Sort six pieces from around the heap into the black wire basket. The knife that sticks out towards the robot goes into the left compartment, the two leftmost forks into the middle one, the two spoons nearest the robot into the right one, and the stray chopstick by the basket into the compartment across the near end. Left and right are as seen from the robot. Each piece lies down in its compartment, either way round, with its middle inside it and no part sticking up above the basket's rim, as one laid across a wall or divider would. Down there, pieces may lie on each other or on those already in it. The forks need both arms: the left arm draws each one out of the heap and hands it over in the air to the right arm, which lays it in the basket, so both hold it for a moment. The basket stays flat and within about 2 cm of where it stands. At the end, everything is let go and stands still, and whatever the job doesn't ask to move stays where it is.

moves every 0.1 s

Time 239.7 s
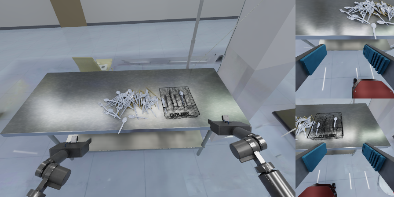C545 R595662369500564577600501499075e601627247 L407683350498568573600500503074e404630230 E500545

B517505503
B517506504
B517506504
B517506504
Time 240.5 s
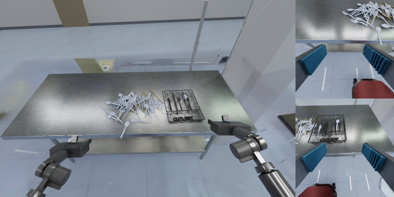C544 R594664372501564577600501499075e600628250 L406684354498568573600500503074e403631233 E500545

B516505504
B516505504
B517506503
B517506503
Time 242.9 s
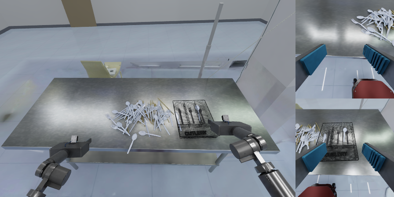C545 R596662370500564577600501499075e602627249 L407683351497568573600500504074e406630230 E500545

B517505504
B517505503
B517506503
B517506503
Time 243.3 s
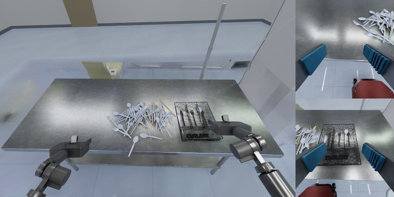C544 R594662373501564577600501498075e600627251 L406683356498568573600500503074e403630235 E500545

B517506503
B517506504
B517506504
B516506504
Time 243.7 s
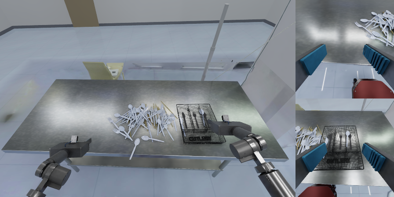C544 R595663372500564577600501499075e602627250 L407683353498568573600500504074e405630232 E500545

B516505504
B516505503
B517505503
B517506503
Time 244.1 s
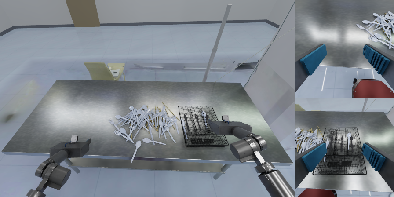C544 R596658370500564577600501499075e602622248 L407678352498568573600500503074e405626231 E500545

B517506503
B517506504
B517506504
B517505503
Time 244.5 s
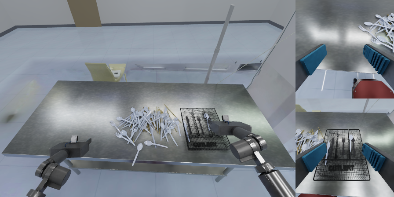C544 R594663369501564577600501498075e599628248 L405684352498568573600500503074e402631231 E500545

B517505503
B517505503
B517506504
B517506504
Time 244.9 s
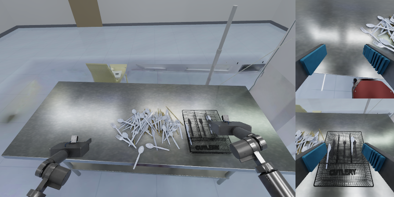C545 R595664369501564577600501498075e600629248 L406685352498568573600500503074e403632231 E500545

B517506504
B517506504
B517506503
B517505503
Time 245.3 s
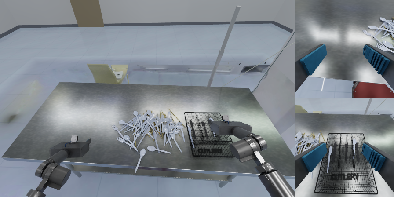C544 R594664365501564577600501498075e599628243 L406684349499568573600500502074e402632228 E500545

B517505503
B517505503
B517506503
B517506504
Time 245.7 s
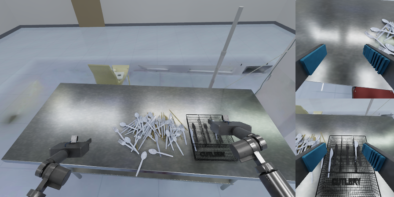C544 R592663371501564577600501498075e597628250 L404684355498568573600500502074e400631234 E500545

B517506504
B517506503
B517505503
B517505503
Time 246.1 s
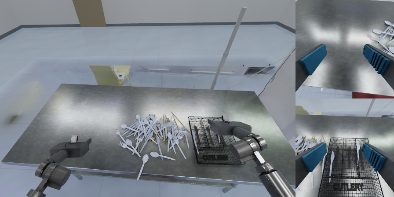C545 R590664372499564577600501501075e598629251 L402685351497568573600500505074e402632230 E500545

B517505504
B517506504
B517506504
B517506503
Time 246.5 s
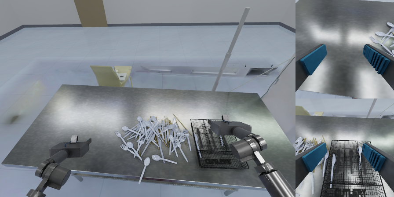C545 R593663369501564577600501499075e599628248 L405684351498568573600500503074e402631230 E500545

B517506503
B517506503
B517506504
B517505504
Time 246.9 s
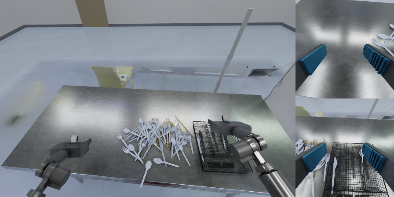C544 R592662369501564577600501498075e598627248 L404683353498568573600500502074e400630232 E500545

B517505503
B517505503
B517506504
B517506504
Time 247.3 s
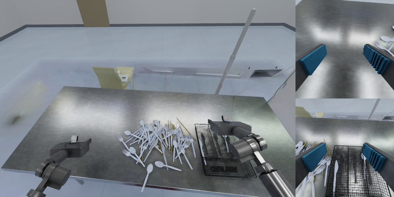C545 R596664368502564577600501497075e600628247 L408684354499568573600500501074e403632233 E500545

B517506504
B517506503
B517505503
B517505503
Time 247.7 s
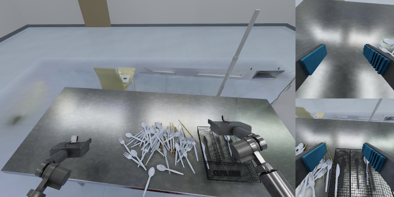C544 R594666372500564577600501499075e600630250 L406686354498568573600500503074e403633233 E500545

B517505504
B517506504
B517506504
B517506503
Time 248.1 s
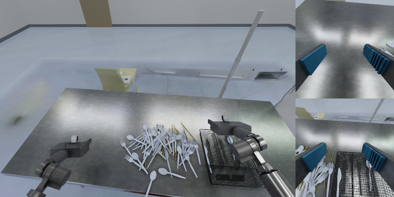C545 R592660368500564577600501499075e598625247 L404681350498568573600500503074e401628229 E500545

B517505503
B517505503
B517505503
B512504503
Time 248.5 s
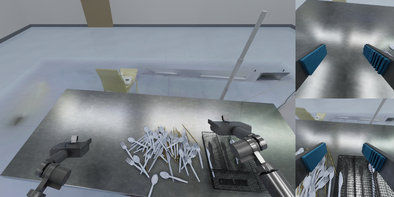C544 R595662371501564577600501499075e601627249 L407683353498568573600500503074e404630232 E500545

B507503502
hold
hold
E443577
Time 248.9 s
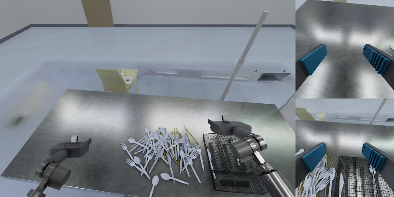C545 R592664368501564577600501498075e598628246 L404684350498568573600500503074e401631230 E499547

E443577
E480529
hold
hold
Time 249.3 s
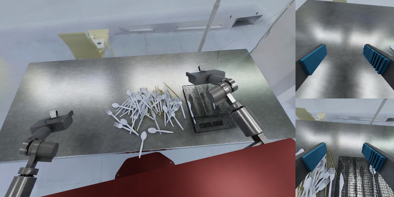C560 R568658385485564575598501519075e599622268 L387679328483568571597500524074e409626210 E489560

hold
R493510500498496499492
R486519501495491499492
R477532501491486498481e519488526
R470541503490482497483e528478541
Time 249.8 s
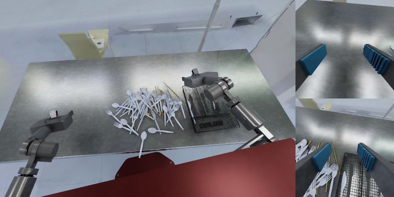C560 R559670384474572564593501536052e603618276 L387679328483568571597500524074e409626210 E489560

R470547503490479495478
R469548503489479494482
R476542503492484494487
R486539506494488495491e478437566
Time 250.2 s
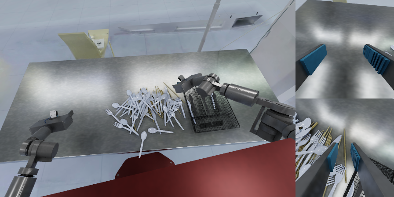C560 R545688383464581546580502560025e607602299 L387679328483568571597500524074e409626210 E489560

R495530506497493496500e478453553
R511525509498498496500e475463538 L500502500e499506500
R513512510e484478521
R509502507e493493504 L500503500e500497500
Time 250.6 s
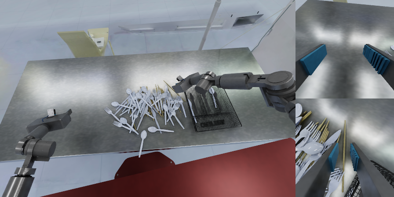C559 R540688385465584542578500563024e594583312 L381671329483568571597500523074e402623211 E489560

R501499502 Le501493500
Le501493500
Re501506493 Le501493500
Re503509491 Le501493500
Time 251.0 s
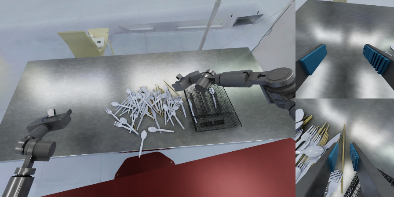C559 R539686387465583543578500563024e594582313 L381671329483568571597500523074e402623211 E489560

Re499504494 Le501493500
R501502499e497502495 Le501493500
Re497501496 Le501493500
Re497501496 Le501493500
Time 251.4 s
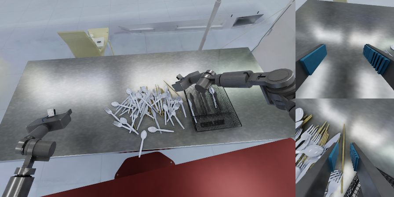C559 R539687386465583543578500563024e594582313 L381671329483568571597500523074e402623211 E489560

Re497502496 Le501493500
Re497501496 Le501493500
R500507499
R500514498500501500500
R499521496500502501500
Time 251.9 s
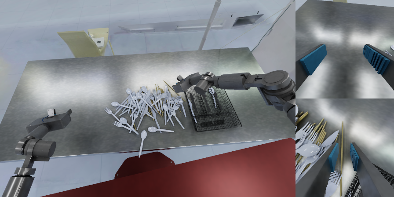C559 R540691386466583544579500562024e592584312 L381671329483568571597500523074e402623211 E489560

R499525496
R500522497 L500502500
R500517498e492513496 L500503500e499505500
R500509499
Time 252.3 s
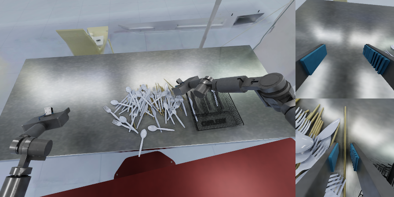C560 R548695383466583544580501560024e599586310 L389667328484568571597500523074e409624210 E489560

R499504502e498507496 Le500502500
R500500500500500500500
R500500500500500500500
R499499502
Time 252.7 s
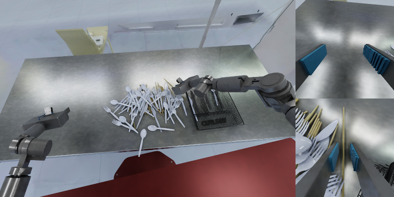C560 R548694383466583544580501560024e600586310 L389667328483568571597500523074e409623210 E489560

hold
R500496500
R500496500
hold
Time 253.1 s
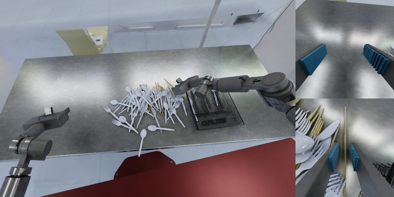C560 R548693382466583544579501561024e600586310 L389667328483568571597500523074e409623210 E489560

hold
hold
hold
hold
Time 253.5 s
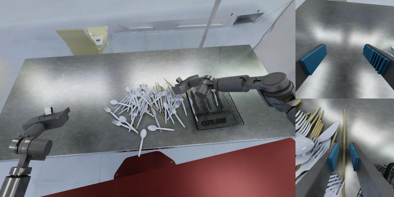C560 R548693383466583544579500561024e601586310 L389667328483568571597500523074e409623210 E489560

hold
R501502500
R500503500
hold
hold
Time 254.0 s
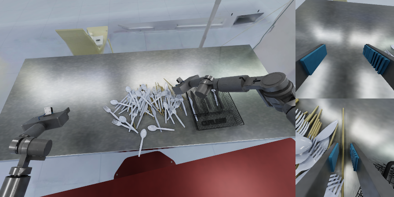C560 R549693383466583544580500560024e600586310 L389667328483568571597500523074e409623210 E489560

hold
hold
hold
R500501500
R500503500
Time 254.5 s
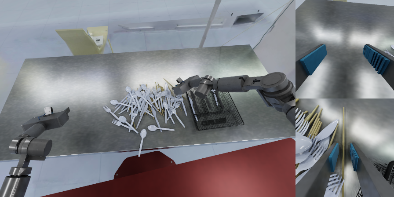C560 R549693383466583544580500560024e600586310 L389667328483568571597500523074e409623210 E489560

R500503501
hold
R500501500500500500477
R500501500500500500477
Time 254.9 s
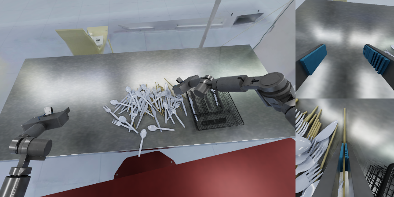C560 R548693384466583545580500561003e599586310 L389667328483568571597500523074e409623210 E489560

hold
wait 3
R500499501
R500498503
R500492508501501500498
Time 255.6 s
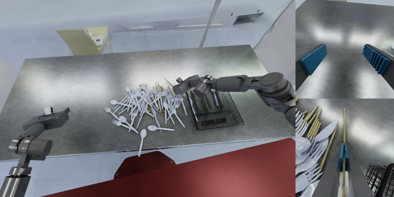C560 R549693384466583545580500560003e600586310 L389667328483568571597500523074e409623210 E489560

R499487510500502500498
R499474508500508500498
R500463505499514500498
R501459506501516499498e528507490
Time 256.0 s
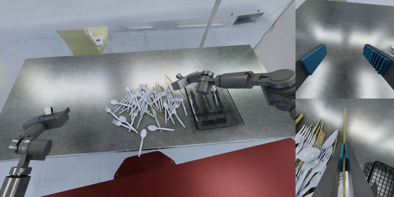C560 R547683386472584547587502549003e604584311 L389667328483568571597500523074e409623210 E489560

R502461508503517499498e518511490
R503484502501508499498
hold
hold
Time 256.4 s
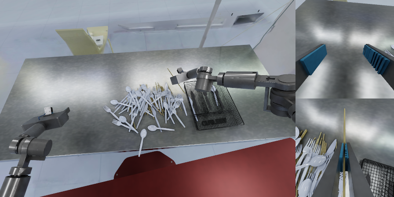C560 R548676387478583551592500540003e609586308 L389667328483568571597500523074e409623210 E489560

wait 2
R506501493500506500498
R513501486500512500498
R523501477500520500498
R531501469500526500498e514526477
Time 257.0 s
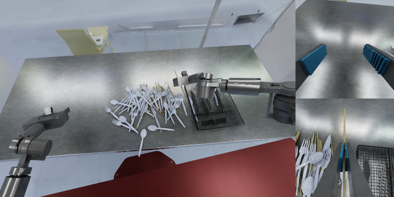C560 R555675380491583555599501516003e613590304 L389667328483568571597500523074e409623210 E489560

R536502464500529499498e510527475
R538503460500532499498
R538502459500532499498
R538501460500533500498
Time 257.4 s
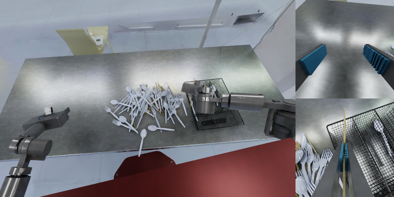C560 R573676363519583552594500466003e615599295 L389667328483568571597500523074e409623210 E489560

R537501460500533500498
R537502459500532499498
R537502459500532500498
R537502459499532500498e498516481
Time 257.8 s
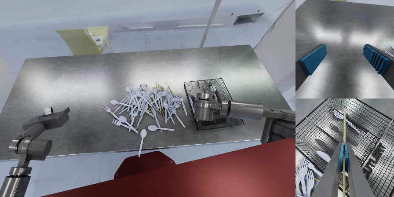C560 R590676346542583537566500425003e615605289 L389667328483568571597500523074e409623210 E489560

R537501459499533500498e498516480
R536502458500533500498
R531507465500527500498
R526512470499523500498
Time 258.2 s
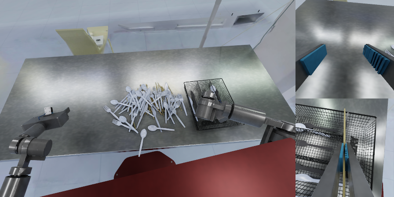C560 R605677330554583514526500403003e615609282 L389667328483568571597500523074e409623210 E489560

R517520480499515500498
R509526489500508500498
R503526495500504500498
R500524499
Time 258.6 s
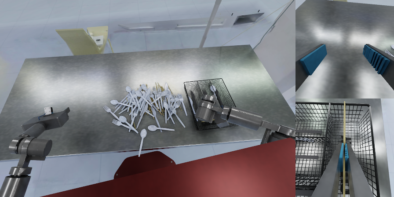C560 R609687326556582507514499401003e614611279 L389667328483568571597500523074e409623210 E489560

R499517500
R500500500500500500498
hold
hold
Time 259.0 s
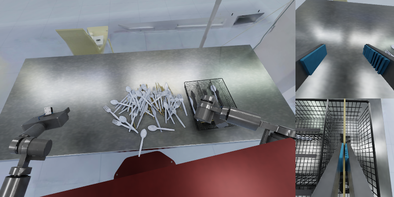C560 R609687325556583507513499401003e613612279 L389667328483568571597500523074e409623210 E489560

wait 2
R497500500
R495499499
R494500498500500503498
R493501497499501506498
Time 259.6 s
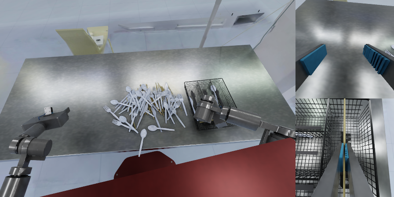C560 R607686325554584507513500401003e614612279 L389667328483568571597500523074e409623210 E489560

R494504497499501508498
R496507497499501509498
R498509497499500506498
R500510498
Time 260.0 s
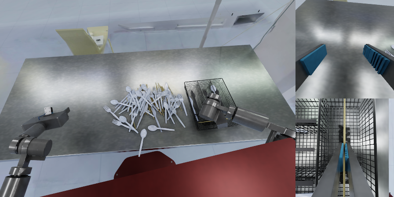C560 R605689324545589505512500401003e617611277 L389667328483568571597500523074e409623210 E489560

R500508499
R500506500
R500503500500501501515
R500501500500501501515
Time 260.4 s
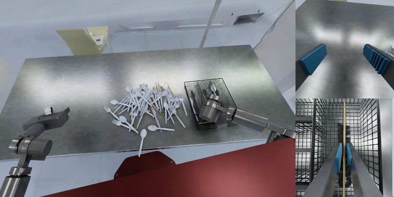C560 R606691324545589505512499401014e617611277 L389667328483568571597500523074e409623210 E489560

R500501500500500500507
hold
hold
hold
R500492500
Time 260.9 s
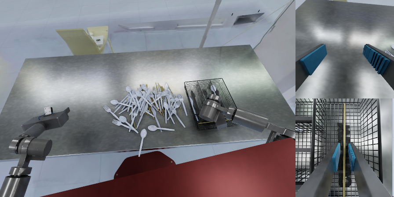C560 R605691324544590505512500401017e617611277 L389667328483568571597500523074e409623210 E489560

R500484500
R496477499
R493471499500500501500
R477475497499502504500
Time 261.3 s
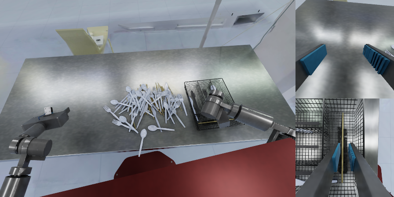C560 R603681322543590503511498401017e617611278 L389667328483568571597500523074e409623210 E489560

R464481494499503507500
R448490492499503510500
R438498490499504511500
R434500489500504511500e460511496
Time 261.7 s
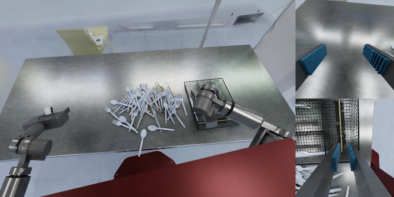C560 R579677319529596501506499400017e607613280 L389667328483568571597500523074e409623210 E489560

R434500489500504511500e459510494
R433500490500505512506
R433501489499504512506
R436502490500504511500
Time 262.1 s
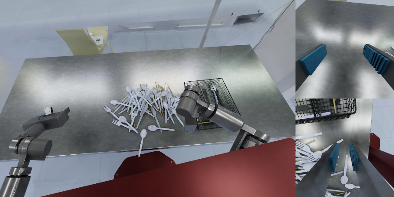C560 R551677314513599498499498400023e591615278 L389667328483568571597500523074e409623210 E489560

R438502490501504511500
R452507492500503509500
R466511494500502506500
R482512497500501503500
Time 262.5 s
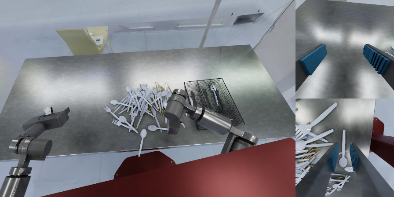C560 R532680312501600499494499400023e583616276 L389667328483568571597500523074e409623210 E489560

R494512499
R498507499
hold
hold
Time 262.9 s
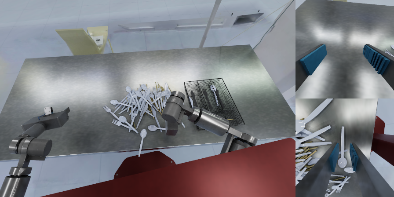C560 R531682311501600499494499400023e582616275 L389667328483568571597500523074e409623210 E489560

hold
R498507501
R497515502500501500500
R496521503501502500500
R496526503501502500500
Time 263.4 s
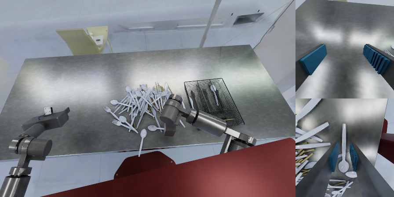C560 R530689312501600500492500400023e581616275 L389667328483568571597500523074e409623210 E489560

R497521502
R498515501500501501500
R499509500
R501504500e503499506
